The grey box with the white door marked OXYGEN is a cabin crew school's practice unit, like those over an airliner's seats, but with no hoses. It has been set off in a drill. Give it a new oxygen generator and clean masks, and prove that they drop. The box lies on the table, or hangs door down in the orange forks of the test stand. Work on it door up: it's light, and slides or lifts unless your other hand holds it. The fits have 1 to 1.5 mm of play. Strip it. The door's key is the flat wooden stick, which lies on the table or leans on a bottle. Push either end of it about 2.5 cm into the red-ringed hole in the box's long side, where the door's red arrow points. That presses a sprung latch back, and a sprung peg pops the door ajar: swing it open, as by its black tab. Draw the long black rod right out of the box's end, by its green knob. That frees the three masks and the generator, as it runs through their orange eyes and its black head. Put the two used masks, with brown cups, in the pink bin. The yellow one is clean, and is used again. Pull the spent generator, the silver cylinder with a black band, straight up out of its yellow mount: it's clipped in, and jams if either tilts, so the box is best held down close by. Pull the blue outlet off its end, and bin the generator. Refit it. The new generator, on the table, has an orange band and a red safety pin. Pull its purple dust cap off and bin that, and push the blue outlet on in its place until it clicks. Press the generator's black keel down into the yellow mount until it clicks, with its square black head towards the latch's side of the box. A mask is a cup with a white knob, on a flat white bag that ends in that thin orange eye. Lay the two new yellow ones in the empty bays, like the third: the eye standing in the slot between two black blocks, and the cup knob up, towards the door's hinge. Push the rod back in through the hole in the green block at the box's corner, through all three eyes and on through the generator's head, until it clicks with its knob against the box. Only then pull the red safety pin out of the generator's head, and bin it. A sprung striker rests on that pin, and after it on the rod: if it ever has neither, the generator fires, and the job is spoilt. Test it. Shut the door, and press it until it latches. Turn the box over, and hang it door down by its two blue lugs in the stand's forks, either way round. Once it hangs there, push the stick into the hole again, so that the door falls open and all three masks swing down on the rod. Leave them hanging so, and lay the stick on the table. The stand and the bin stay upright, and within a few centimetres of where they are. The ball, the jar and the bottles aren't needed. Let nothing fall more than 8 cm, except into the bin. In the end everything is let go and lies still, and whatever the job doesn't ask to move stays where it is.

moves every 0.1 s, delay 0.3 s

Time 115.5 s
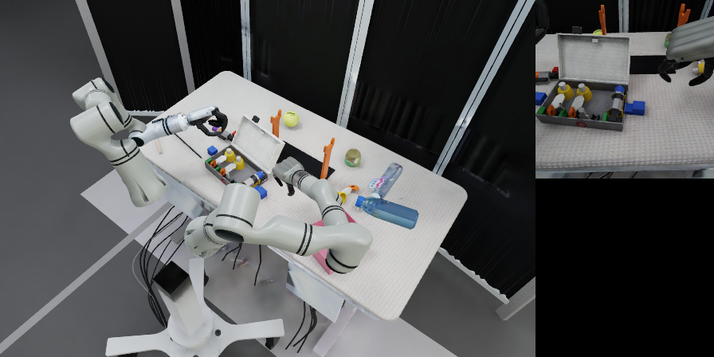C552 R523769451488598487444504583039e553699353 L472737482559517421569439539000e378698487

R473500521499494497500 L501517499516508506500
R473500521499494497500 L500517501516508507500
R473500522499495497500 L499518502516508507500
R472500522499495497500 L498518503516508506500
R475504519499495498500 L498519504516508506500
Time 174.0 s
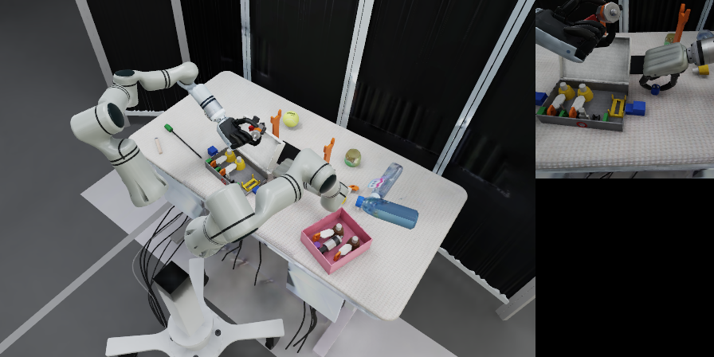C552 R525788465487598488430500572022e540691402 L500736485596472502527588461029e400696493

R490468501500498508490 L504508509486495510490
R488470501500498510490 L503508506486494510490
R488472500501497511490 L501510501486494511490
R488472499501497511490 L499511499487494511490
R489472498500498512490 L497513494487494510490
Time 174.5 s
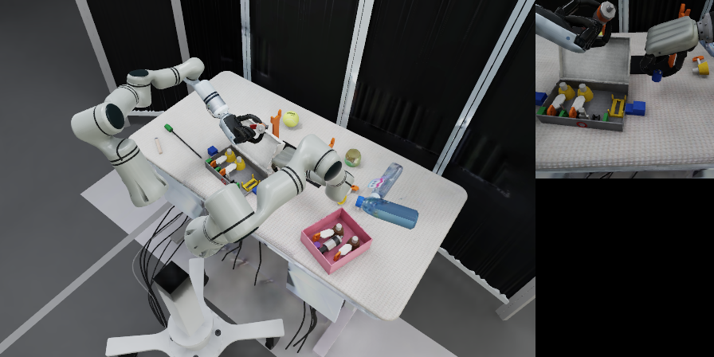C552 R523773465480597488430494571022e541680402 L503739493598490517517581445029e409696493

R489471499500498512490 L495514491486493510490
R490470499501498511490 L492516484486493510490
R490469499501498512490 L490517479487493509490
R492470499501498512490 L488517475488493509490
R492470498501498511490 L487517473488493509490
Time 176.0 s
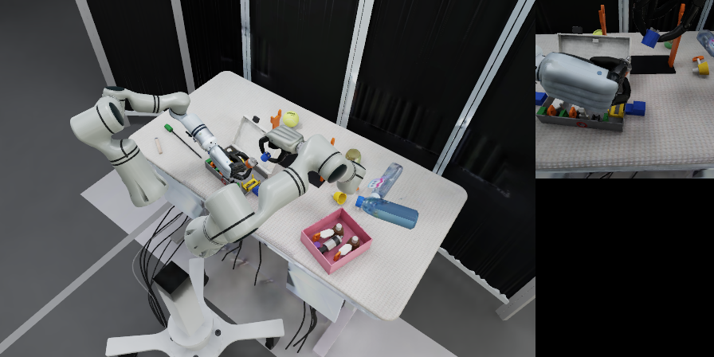C552 R508742462437576483435460565022e544678399 L493759468578552536517538409029e388707487

R500498502 L503497492493495502490
R499498501 L505495497495496502490
R499498501 L506494499495496501490
R499499501 L505493498495497501490
R500499502 L505494498495497501490
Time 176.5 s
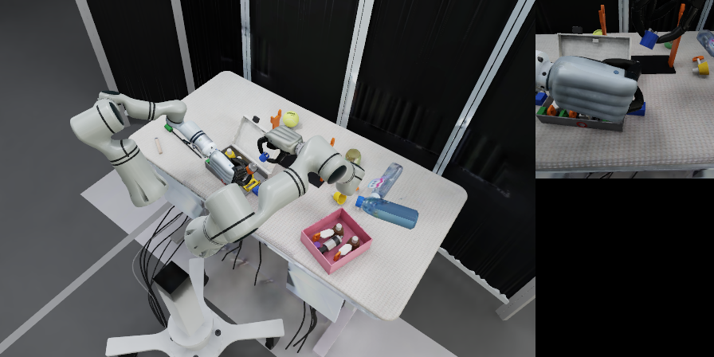C552 R507742461435574483436459564022e544679399 L493759461569563536525525407029e384709485

R500498502 L506493499496497501490
R499498501 L504495499498498501490
R499498501 L502497499
R500498502
R500498502
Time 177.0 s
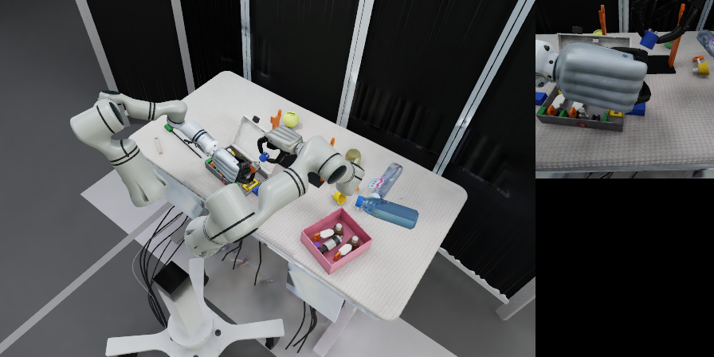C552 R507742461435574483436459564022e544679399 L495757461565568534530518406029e384709485

R499499501
R499499501
R499498501
R500498502
R500499502
R499499501
R499499501
R499498501
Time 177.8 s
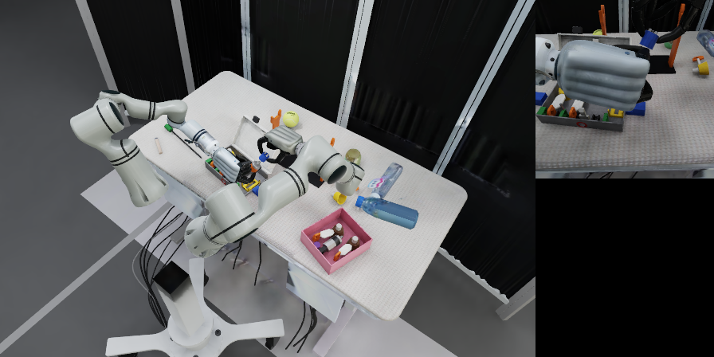C552 R507742461435574483436459564022e544679399 L496756461565568534530518406029e385708485

R500498501
R499499501
R497504501500500501490
R495508500500501503490
R493509500
R494508501
R494506501
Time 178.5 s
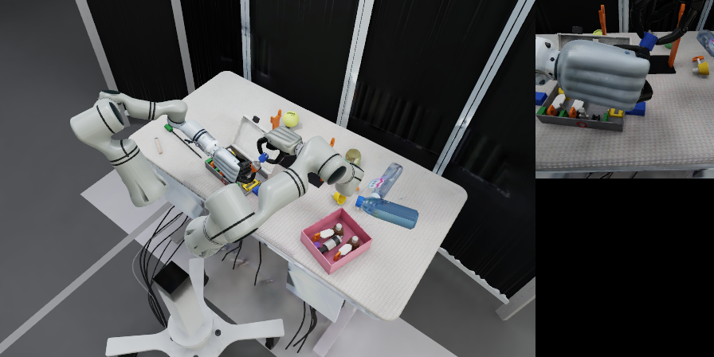C552 R506743461434574483436458565022e544680399 L496756461565567534530518406029e385708485

R497503501
R497502502
R496504502
R496506501
R496506500
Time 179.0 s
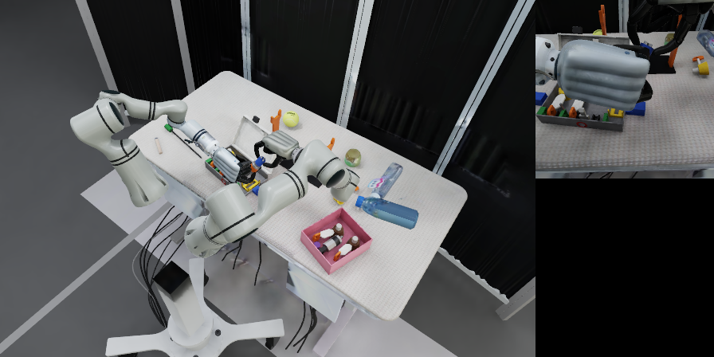C552 R504746461433573483437457565022e543683399 L496756461565568534530518406029e385708485

R497503501
R498502500
R498502500 L501499499
R498502500 L501499499
R498501500
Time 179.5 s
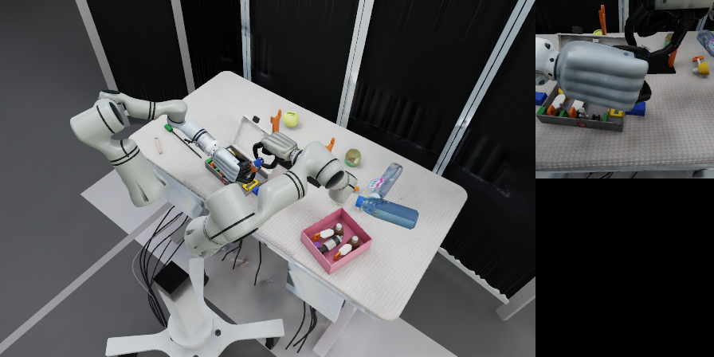C552 R503748461433573484438457565022e543684400 L495757461565568535531519407029e384708485

R498501500
L501498499
L501498499
L501498499
L501498499
L501498499
L500499499
L500499499
R499501500500499500519
R499501500500499500519
R498501500500500500514
R499500500500500500505 L499502501
R500498501 L499503502
R501498502 L499503501
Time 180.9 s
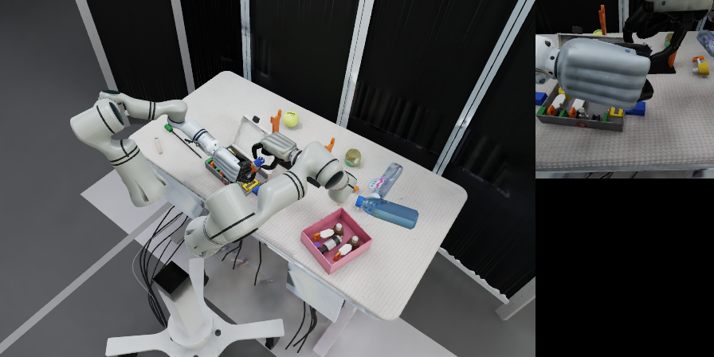C552 R502748461433573483437457565028e543685400 L496756461566567534531517406029e385708485

R501498501 L499503501
R500498501 L499502501
L499502502
L499502502
R500498501 L499503502
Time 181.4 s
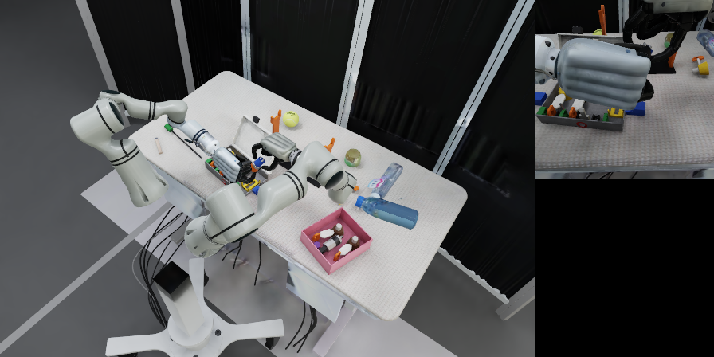C552 R502749461433573483437457565029e543684400 L496756460566567534530518406029e385708485

R500498501 L499502501
L499502502
L499502502
L499503502
L499503502
L499502502
L499502501
L499502501
L499502502
L499503502
L499503502
R510489503500500500523 L499502502
R520479505500501500523 L499502502
R526475506501501499512 L499503502
R525477503498507499500 L503506514497499505490
R525479500497514498500 L507508527495500509490
R524482498496518497500 L508507533495500510490
R523484498495519497500 L506507530494500510490
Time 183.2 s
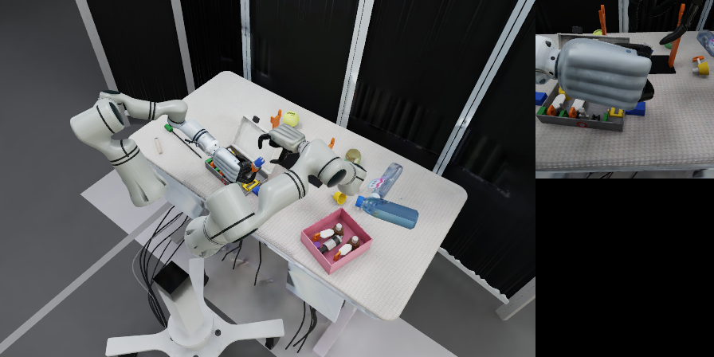C552 R508741463432572484438456565049e544682399 L496756460566567534530518406029e385709485

R521486497494518498500 L504508528494500511490
R522487498495518498500 L503508527495500511490
R522490498495518498500 L499509524495499511490
R522491498495518498500 L496509522495498511490
R522494497495519498500 L492510518495498511490
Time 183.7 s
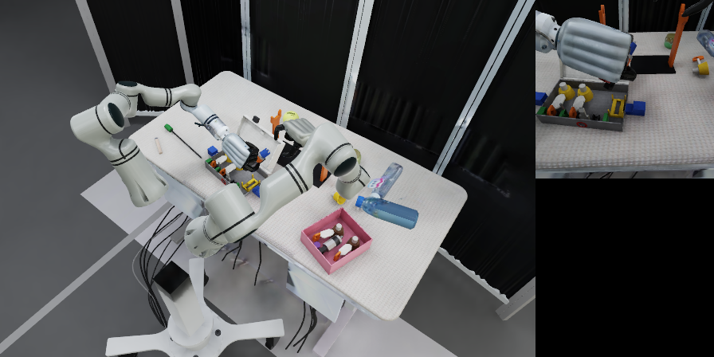C552 R520730462432573500461464585049e545660389 L499760476551582525528512405029e399704490

R521496497495519498500 L488511514495498511490
R521499497495518498500 L485511511496497511490
R521501497495518498500 L485511509496495511490
R521505497495519499500 L484511507496495511490
R521508497495519499500 L483511506497494511490
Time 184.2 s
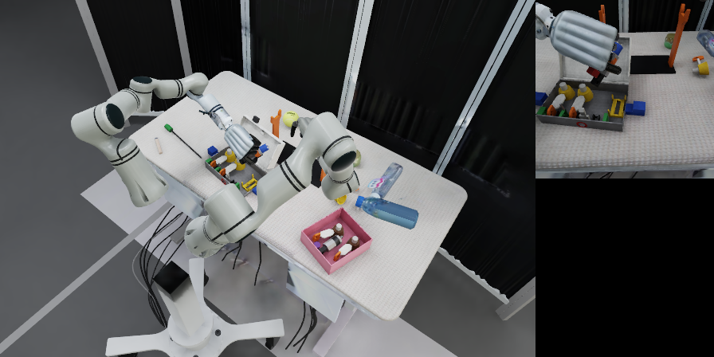C552 R531727461437576516490472596049e542647382 L496764485533593518530508405029e409701491

R521512497495518499500 L484509501498493510490
R520514497495518499500 L486508498498492509490
R519518496494519499500 L488508497498492509490
R519520497495519499500 L491507496498491509490
R519524497495518499500 L495506493498491508490
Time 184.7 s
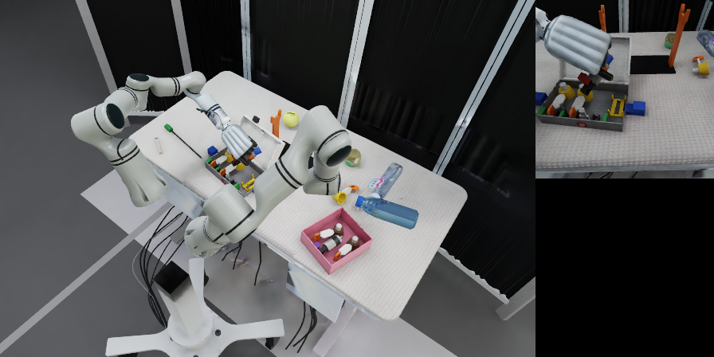C552 R542730460448580528521480596049e539642382 L490768485514598513538506408029e406699492

R519527496495518499500 L497505492498491508490
R518530497495518499500 L500504492498490508490
R517532498495517499500 L503503492499490507490
R510520499497510499500e499516516 L501503496500494504490
R510520498497510499500e499517514 L503502496500495504490
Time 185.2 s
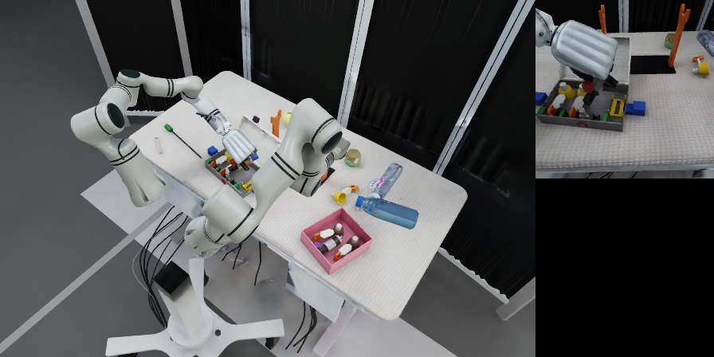C552 R552741459461584537551487585049e536647393 L488770480498600507551507414029e401696493

R516527497497514499500 L506502493498492506490
R511524496497511500500 L506501493499494504490
R509523498497510499500 L505505495500495503490
R513524499497511498500 L505508496500494503490
R510526498496511499500 L505508495500495503490
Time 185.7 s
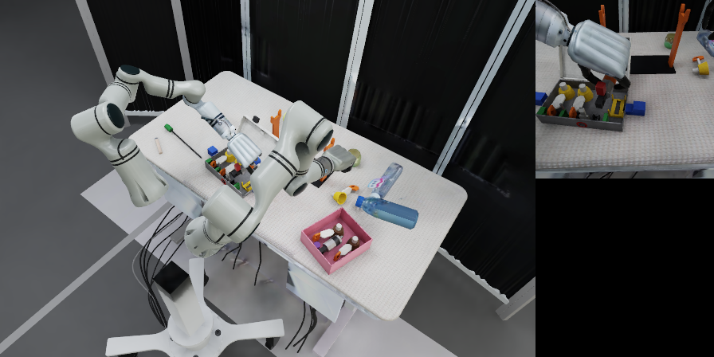C552 R559754458471587540570491571049e533657404 L490770475489599502561509422029e401692494

R505515498498506500500 L502505498500498502490
R503512499498504500500 L501507500500499501490
R506513498498505500500 L500510500500498502490
R505514498498506500500 L500510500
R504512498498505500500 L500508501500498501490
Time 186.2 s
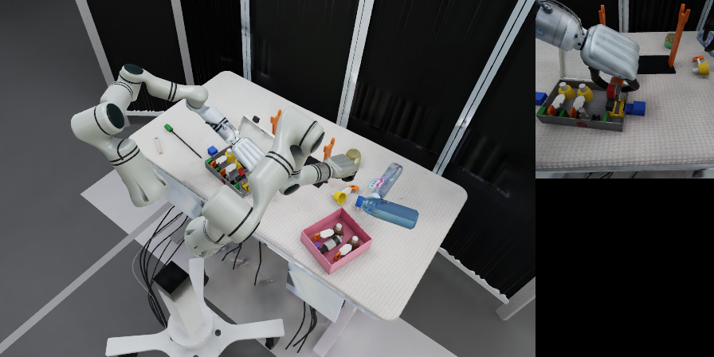C552 R564763458479589540580492560049e530666410 L493773472485599500566510426029e403692494

R503510498499503500500 L500507502
R502509498499503500500 L499507502
R503509497498503500500 L499508502
R503508498498503500500 L499508502501498502490
R503508499499503500500 L499507502
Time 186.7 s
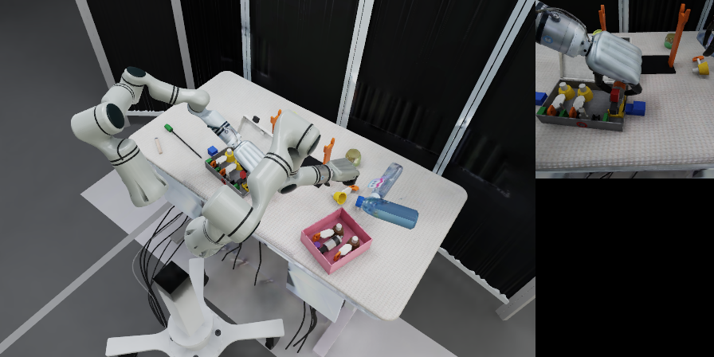C552 R566768457483590540584492553049e529670413 L494776471484599498568510427029e405694494

R501506498 L499504502
R500504498 L499503501
R500503498 L499502502
R500502498 L498502502
R501502498 L498502502
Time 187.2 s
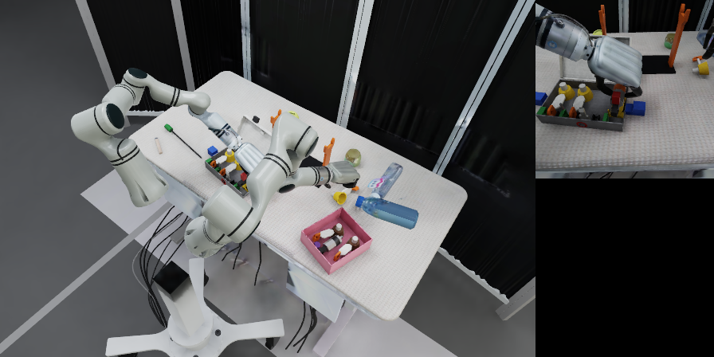C552 R567770457485590540586492550049e528673414 L494778471483598499569511428029e405695494

R501502499 L498502502
R500501499 L498502503
R500501498 L498502503
R500502498 L499501502
R500502499 L499501502
L499502502
L499502502
R500501499 L499501502
R500501499 L499501502
Re512505492 L499501502
Re523510483 L499502502
R502500499e527514479 L499502502
R502500499e525516478 L499501502
Re523518477 L499501502
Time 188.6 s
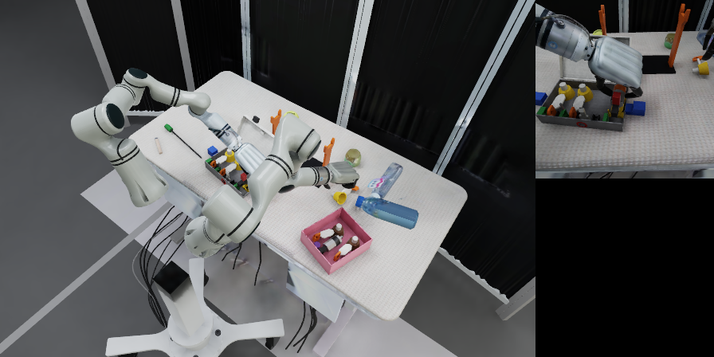C552 R567771457485591539586493550050e530674413 L494778471482598499569511428029e405695494

Re520520477 L499501502
Re518522477 L499501502
Re515525477 L499501502
Re512526476 L499501502
Re509528477 L499501502
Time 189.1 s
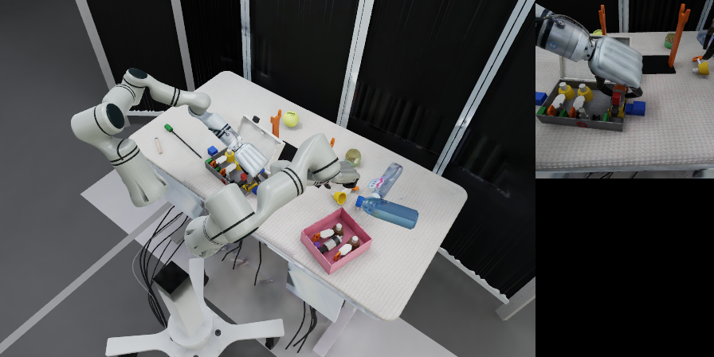C552 R567771457485591539586493550050e543683400 L494778471482598499569511428029e405695494

Re506529477
Re503530478
Re500530479
Re497531480
Re494531481
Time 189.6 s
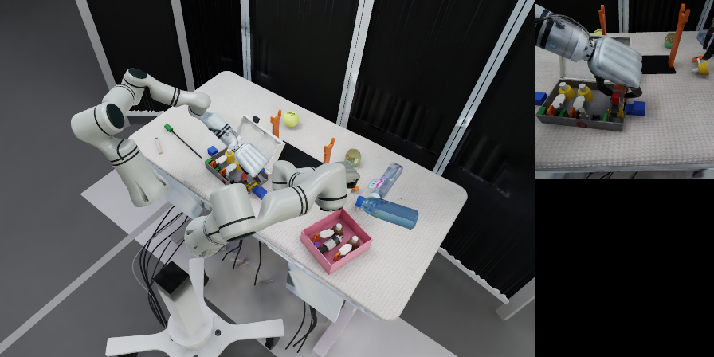C552 R567771457485591539586493550050e548696389 L494778471482598499569512428029e405695494

Re491531482
Re488531483
Re489525487
hold
hold
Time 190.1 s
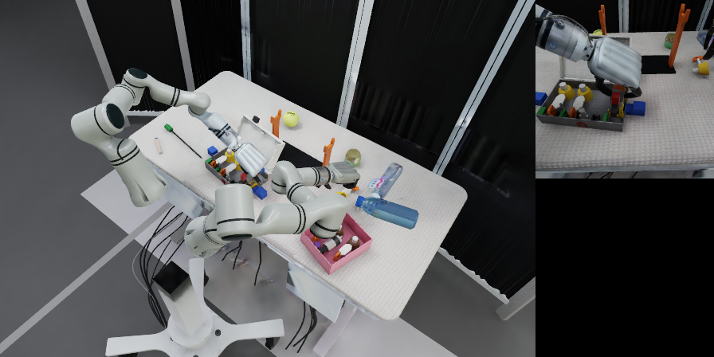C552 R568771457485591539586493550050e546711380 L494778471482598499569512428029e405695494

hold
hold
R508511493 L500503500
R516521487 L500506500
R519525483 L500507500
R512514490 L500505499
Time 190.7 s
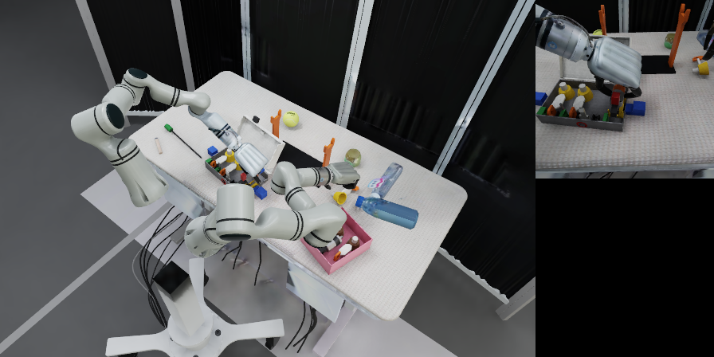C552 R568771457485590540586493550050e543717376 L494778471482598499569512428029e405695494

R503513499 L500506499
R498515505 L500508499
R496513504 L500506499
R497509505 L501505499
R498509504 L502505499
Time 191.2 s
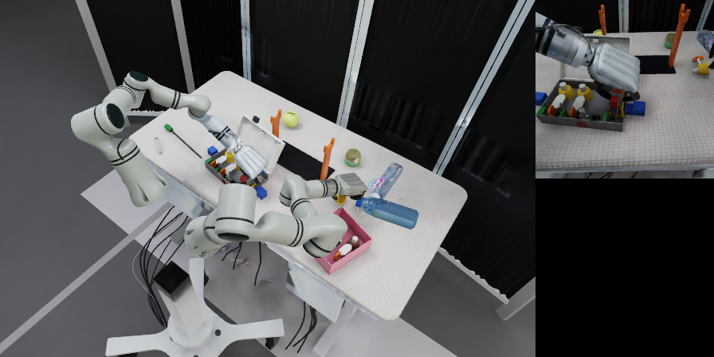C552 R574781452485591539587493549050e543719371 L493782472482598499569512428029e406698493

R497510504 L501505499
R497508504 L501503499
R498505503 L501502500
R498502503 L501505500
R499500502 L500507500
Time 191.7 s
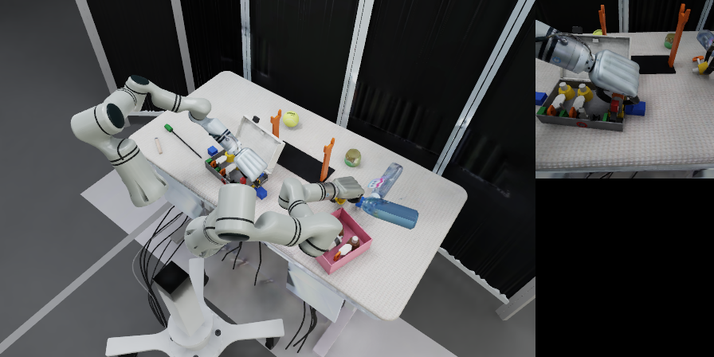C552 R573786454485591539587493549050e541721373 L493785472482598499569512428029e406700492

R499500502 L500508499
L500505499
L500503499
L499503499
L499503499
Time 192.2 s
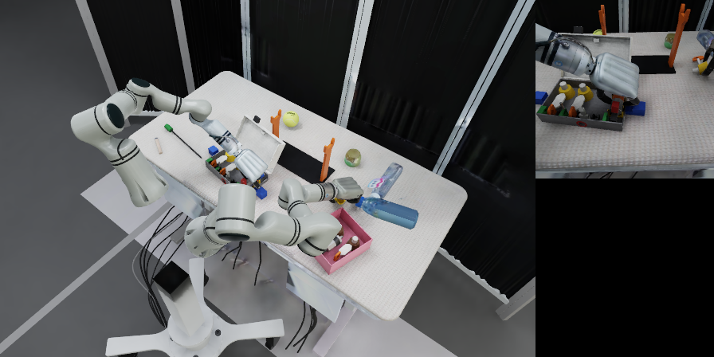C552 R573787454485591539587493549050e540722374 L494786472482598499569512428029e406702491

L499503499
L499503499
L499503499
L499503499
L499503499
L499503499
L499503499
L499503499
L499503499
L499503499
R500500500500500500460 L499500499
R500500500500500500460 L500497499
R500500500500500500466 L500498500
